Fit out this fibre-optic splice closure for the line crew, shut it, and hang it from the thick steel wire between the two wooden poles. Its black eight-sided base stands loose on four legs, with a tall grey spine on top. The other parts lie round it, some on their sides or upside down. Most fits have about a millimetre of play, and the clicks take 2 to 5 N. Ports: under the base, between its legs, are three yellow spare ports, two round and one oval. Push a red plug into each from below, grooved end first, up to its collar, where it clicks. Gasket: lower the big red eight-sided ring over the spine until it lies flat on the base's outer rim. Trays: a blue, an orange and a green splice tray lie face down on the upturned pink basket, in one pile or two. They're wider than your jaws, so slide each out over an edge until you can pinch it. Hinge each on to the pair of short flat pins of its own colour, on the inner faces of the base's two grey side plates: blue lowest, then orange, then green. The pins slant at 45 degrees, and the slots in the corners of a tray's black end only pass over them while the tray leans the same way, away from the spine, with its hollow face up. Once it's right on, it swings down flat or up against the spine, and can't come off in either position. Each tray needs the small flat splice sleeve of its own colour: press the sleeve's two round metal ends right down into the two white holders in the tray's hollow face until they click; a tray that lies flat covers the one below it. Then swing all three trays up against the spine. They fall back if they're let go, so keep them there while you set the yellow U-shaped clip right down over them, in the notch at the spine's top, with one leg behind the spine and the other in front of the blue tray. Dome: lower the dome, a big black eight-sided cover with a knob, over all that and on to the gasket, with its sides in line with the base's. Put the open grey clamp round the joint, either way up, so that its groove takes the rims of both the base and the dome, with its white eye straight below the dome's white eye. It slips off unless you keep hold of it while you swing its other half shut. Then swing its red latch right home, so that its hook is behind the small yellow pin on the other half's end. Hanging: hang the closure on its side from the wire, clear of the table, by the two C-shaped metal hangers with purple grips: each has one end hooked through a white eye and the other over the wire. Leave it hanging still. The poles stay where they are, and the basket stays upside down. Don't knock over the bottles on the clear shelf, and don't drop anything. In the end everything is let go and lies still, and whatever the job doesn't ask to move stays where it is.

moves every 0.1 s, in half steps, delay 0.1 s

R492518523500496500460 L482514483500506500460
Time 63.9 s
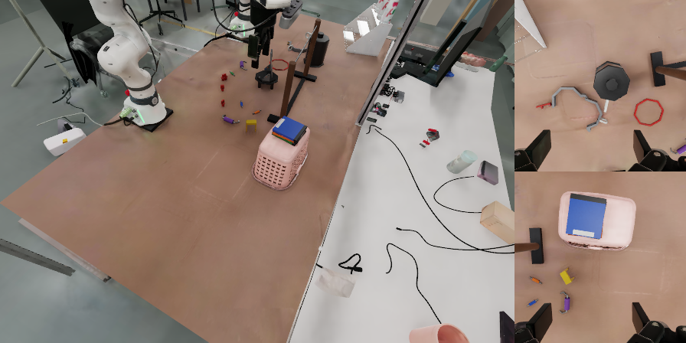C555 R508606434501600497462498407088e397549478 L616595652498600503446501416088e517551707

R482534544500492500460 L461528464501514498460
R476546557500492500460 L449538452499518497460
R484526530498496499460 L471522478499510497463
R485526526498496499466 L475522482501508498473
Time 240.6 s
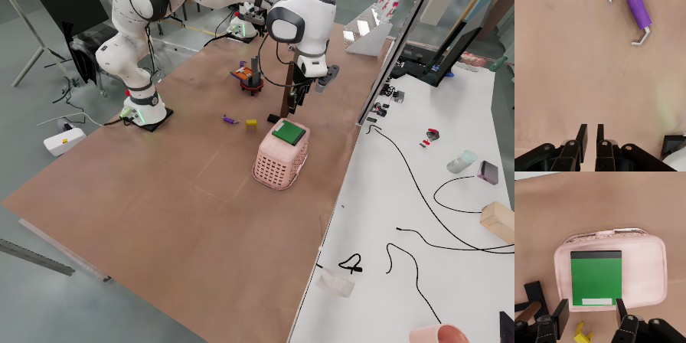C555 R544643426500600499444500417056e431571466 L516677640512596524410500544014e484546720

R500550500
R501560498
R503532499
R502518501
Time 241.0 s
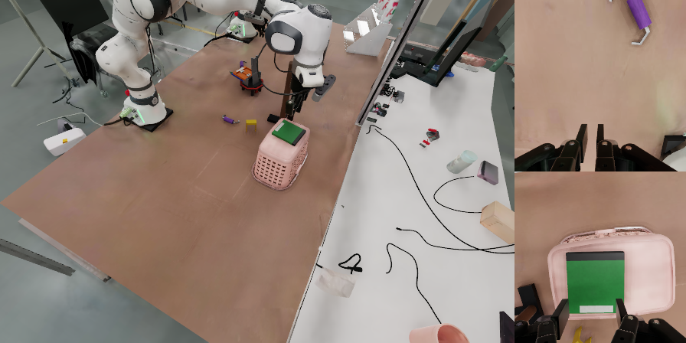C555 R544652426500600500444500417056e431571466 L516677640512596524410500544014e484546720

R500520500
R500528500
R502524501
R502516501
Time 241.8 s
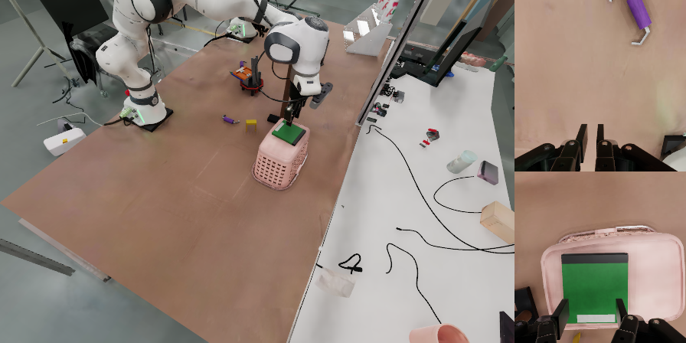C555 R544659426500600499444500417056e432572466 L516677640512596524410500544014e484546720

R500508500
hold
hold
hold
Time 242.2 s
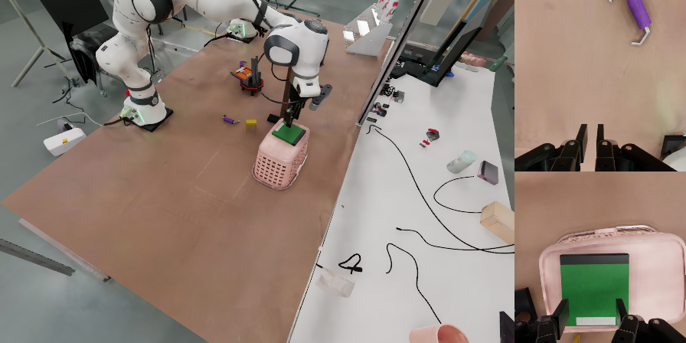C555 R544661426500600499444500417056e433573465 L516677640512596524410500544014e484546720

R523512484
R545526470
R549532466
R547532469
R547522469
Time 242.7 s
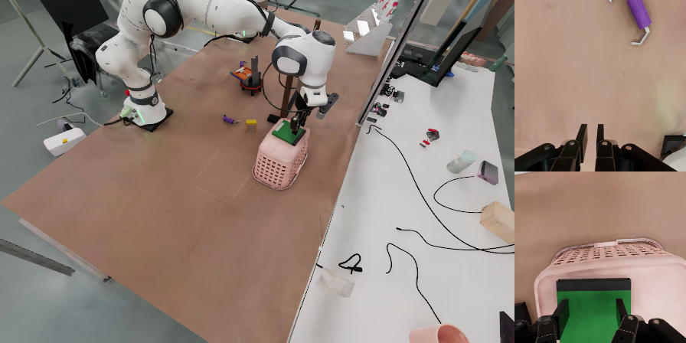C555 R551666421501600499443500418056e439582462 L516677640512596524410500544014e484546720

R540520475
R525534481
R513538491
R493530506
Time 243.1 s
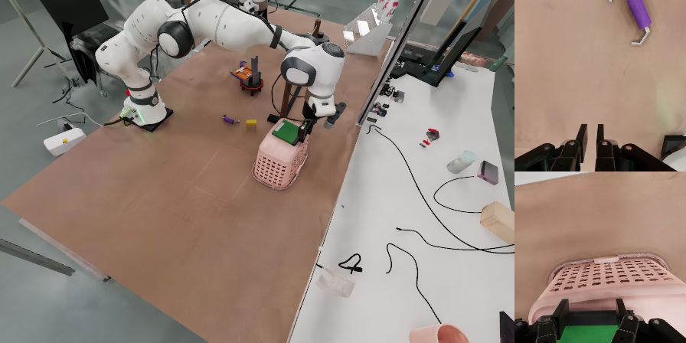C555 R558672417500600499444500417056e445594459 L516677640512596524410500544014e484546720

R480524515
R464506525
R460498528
R476502518
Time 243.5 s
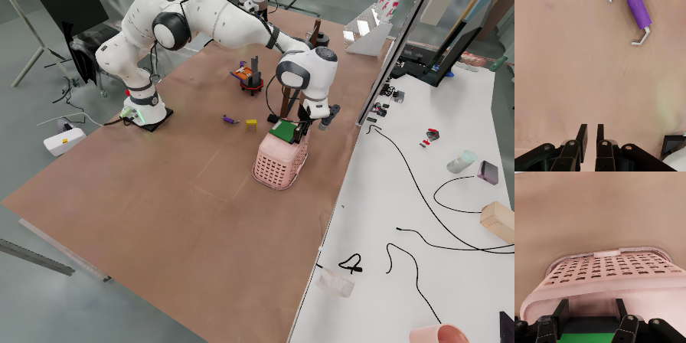C555 R553675420500600499444500417056e443588461 L516677640512596524410500544014e484546720

R480506515
R480504515
R475500517
R484498510
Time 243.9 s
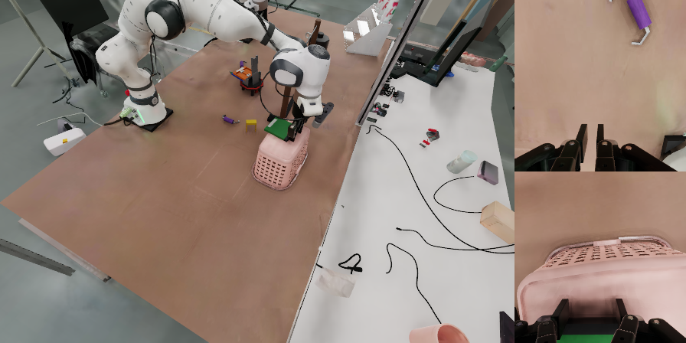C555 R549676423500600499444500417056e439582463 L516677640512596524410500544014e484546720

R489502508
R489504508
R486502511
R486498511
